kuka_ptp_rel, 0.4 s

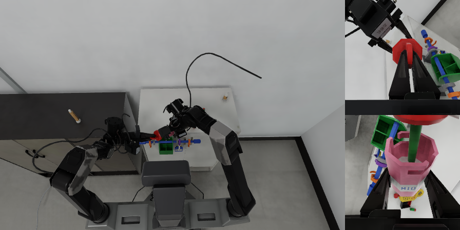R joints 40 124 -116 58 5 -75, 336 -28 119, 20 35 -92, 86 39 34, 48. L joints -23 98 -41 -33 -58 82, 279 63 171, 12 -97 -23, -54 13 -83, 6. Camera -81 -7 958, 52 -3 -86, -4 -100 1

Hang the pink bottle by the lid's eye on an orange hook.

R: PTP_REL {A1 0.00, A2 0.64, A3 -1.51, A4 1.32, A5 0.11, A6 -0.28}
R: GRIP(3.4)
L: PTP_REL {A1 -0.96, A2 1.99, A3 -0.68, A4 -1.77, A5 0.84, A6 -0.65}
L: GRIP(0.0)
